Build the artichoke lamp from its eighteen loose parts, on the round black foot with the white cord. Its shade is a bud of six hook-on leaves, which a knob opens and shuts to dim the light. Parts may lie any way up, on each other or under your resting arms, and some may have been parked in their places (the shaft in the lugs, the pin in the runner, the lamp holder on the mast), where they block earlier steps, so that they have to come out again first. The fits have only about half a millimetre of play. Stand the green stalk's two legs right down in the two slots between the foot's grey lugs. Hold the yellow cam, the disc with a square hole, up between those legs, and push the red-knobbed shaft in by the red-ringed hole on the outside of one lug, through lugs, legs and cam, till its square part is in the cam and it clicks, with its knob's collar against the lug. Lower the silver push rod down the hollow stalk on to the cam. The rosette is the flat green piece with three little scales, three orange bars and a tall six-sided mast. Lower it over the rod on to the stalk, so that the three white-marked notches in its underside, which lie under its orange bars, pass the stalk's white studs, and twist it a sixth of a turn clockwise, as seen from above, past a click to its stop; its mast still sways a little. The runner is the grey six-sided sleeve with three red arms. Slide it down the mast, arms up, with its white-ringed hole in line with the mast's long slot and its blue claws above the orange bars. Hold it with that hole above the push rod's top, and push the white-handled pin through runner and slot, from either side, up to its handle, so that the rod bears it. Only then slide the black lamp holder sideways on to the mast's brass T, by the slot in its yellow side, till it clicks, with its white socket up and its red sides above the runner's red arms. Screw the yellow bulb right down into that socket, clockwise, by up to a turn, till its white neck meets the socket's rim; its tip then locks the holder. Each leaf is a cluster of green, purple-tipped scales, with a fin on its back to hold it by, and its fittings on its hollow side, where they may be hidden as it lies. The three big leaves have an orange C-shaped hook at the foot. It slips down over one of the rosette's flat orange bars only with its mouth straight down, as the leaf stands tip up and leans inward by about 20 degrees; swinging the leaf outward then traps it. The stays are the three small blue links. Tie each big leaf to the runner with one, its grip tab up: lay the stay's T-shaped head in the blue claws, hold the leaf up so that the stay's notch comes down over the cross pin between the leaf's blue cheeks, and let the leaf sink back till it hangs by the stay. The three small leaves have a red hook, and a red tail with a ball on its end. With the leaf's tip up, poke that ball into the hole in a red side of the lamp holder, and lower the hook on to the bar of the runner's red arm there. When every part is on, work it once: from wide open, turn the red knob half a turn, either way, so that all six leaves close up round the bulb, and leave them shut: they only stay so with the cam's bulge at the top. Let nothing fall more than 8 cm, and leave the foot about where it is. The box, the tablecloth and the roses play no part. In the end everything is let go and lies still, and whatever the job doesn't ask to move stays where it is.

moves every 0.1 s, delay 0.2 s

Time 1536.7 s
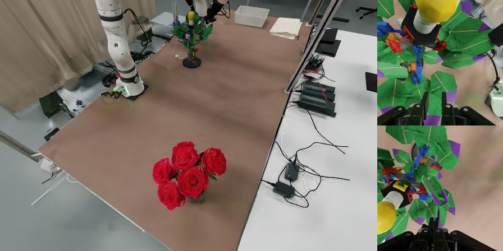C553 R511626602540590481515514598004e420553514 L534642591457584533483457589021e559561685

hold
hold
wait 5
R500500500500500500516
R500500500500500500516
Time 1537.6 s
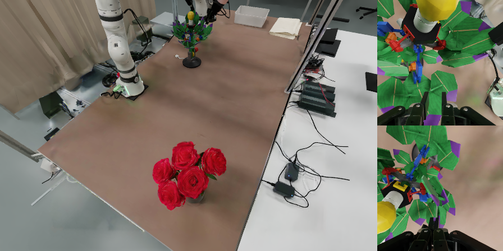C553 R511626602540590481515514598004e420553514 L534642591457584533483457589021e559561685

R500500500500500500516
hold
hold
hold
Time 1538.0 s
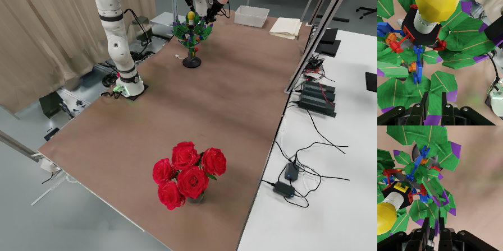C553 R510627602539590481515514598020e420553514 L534642591457584533483457589021e559561685

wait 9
R497493501 L504499501
R495487503 L509499503
R491475504 L516499506
R489465505 L522499509
R496451497499501501500 L530498514
R503441489499502502500 L536497518
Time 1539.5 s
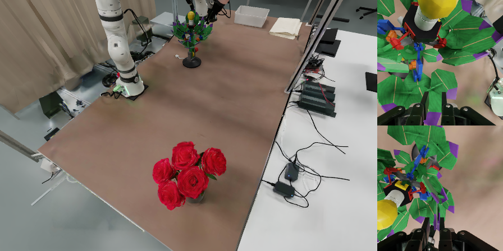C553 R509620604540590481516514598020e419553514 L538642592456584533482456588021e561561686

R503444465500509505500 L548496527
R498451445501516508500 L557495534
R485465429503522512500 L544505550503495507500
R474472421504525514500 L526517562507488515500
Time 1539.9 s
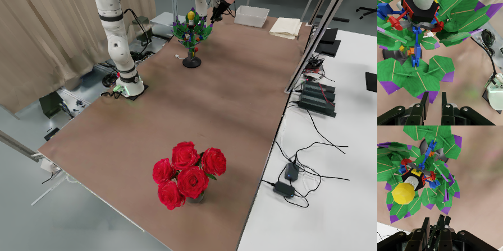C553 R511605596537590476524515596020e418552513 L549642596455583533483456588021e563561689

R460477421506527514500 L488528560511478525500
R450479423507529514500 L459535553513470532500
R440481427509531514500 L446532538514464534500
R435483430510532515500 L445529525514460533500
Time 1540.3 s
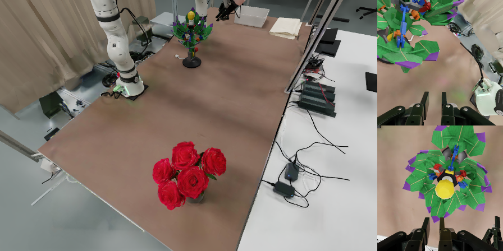C553 R505597573516595472547518587020e412550509 L552646611432566531480442579021e566560695

R443486428514536517500 L456522513515456529500
R453488426518540519500 L467517505516454527500e480486516
R480495424520543520500 L483515499517452525500
R502501425521544520500 L495515496518451523500
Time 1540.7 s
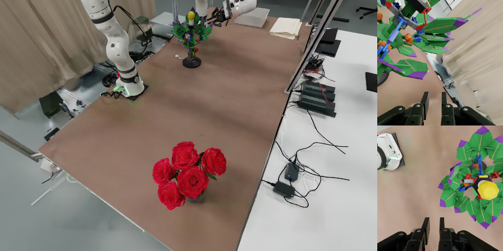C553 R489591551490597480571521567020e402548504 L536652615405530506480422560021e568559699

R520509429519542519500 L509516496518450521535
R529514434518540518500 L520518496519449520535
R538525447516537517500 L531523500519448519534
R545533457515534516500 L538527504520448519519
